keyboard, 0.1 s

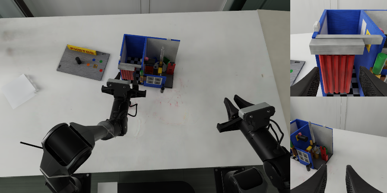R 262 653 227, -28 38 88, 95 1 30, 25. L -64 823 385, 12 26 96, 99 0 -12, 53. Camera 957, 1 94 35, 100 -1 0

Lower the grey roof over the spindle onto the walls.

L> a2 f2 s3 e1
